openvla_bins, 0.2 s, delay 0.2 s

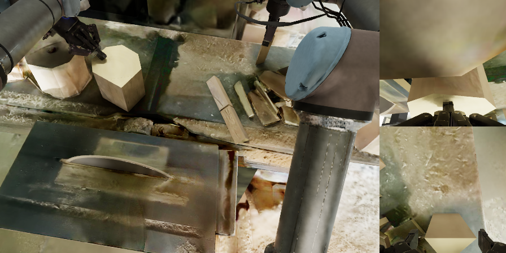R 282 -326 973, -5 50 87, 31 -82 49, 86. L -279 -225 849, 67 59 44, 39 -79 47, 1. Camera 760, 5 -50 -87

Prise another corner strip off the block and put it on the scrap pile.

128 126 125 128 128 128 249 128 128 128 128 128 128 0
